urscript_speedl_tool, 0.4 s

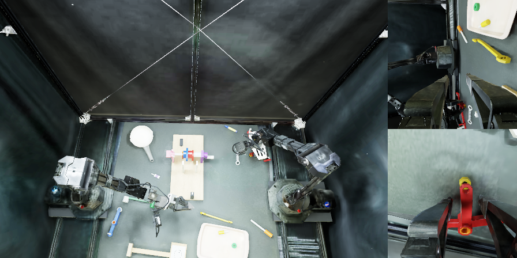R 349 1235 453, 5 100 -8, -20 8 98, 33. L 15 1115 162, 93 25 -27, -26 96 0, 24. Camera 1249, 2 90 43, 100 -2 0

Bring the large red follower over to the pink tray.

speedl(in_tool([0.001, 0.004, -0.007, -0.01, 0.00, -0.01]), a=5) # right
rq_move(255) # right
speedl(in_tool([0.000, 0.000, 0.000, 0.00, 0.00, 0.00]), a=5) # left
rq_move(150) # left
